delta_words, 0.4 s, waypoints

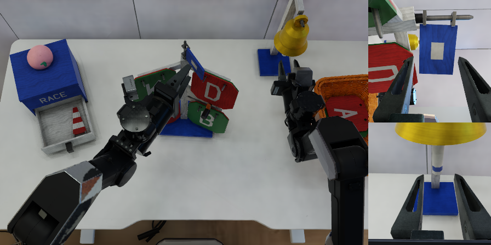R 285 898 522, -3 7 100, 100 0 3, 36. L 4 726 394, 56 0 83, 2 -100 -1, 53. Camera 1035, 0 93 36, 100 0 0

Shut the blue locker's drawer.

R right 0 open 1 L left 55 down 18 near 41 tipnear 2 ccw 1 tipleft 10
